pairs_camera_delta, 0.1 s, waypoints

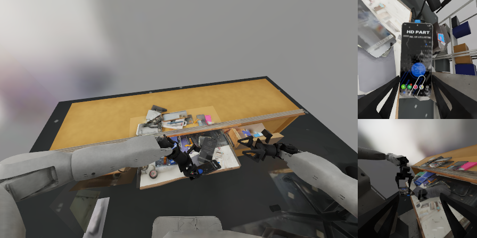R 322 141 633, -99 -11 12, 15 -41 90, 89. L 79 259 623, 67 67 31, 21 22 -95, 71. Base. Camera 727, 0 -63 -77

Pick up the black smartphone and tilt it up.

R: position x=+2 y=+3 z=+3 rotation rx=-6.6 ry=-1.2 rz=+10.6 grip=+1 | L: position x=-3 y=-29 z=-7 rotation rx=-3.7 ry=+2.2 rz=-10.5 grip=-41 | base forward=+0 left=+0 turn_left=+0.1
